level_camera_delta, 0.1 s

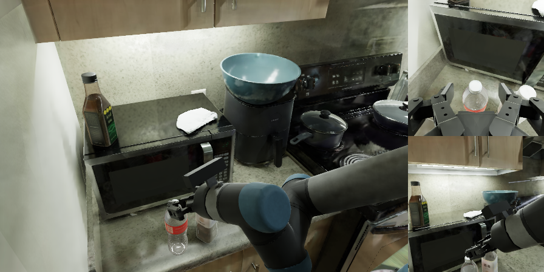R -49 492 470, -53 58 62, 76 0 65, 66. Camera 748, 0 55 84, 100 0 0

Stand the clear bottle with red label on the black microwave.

R505503497500500500501
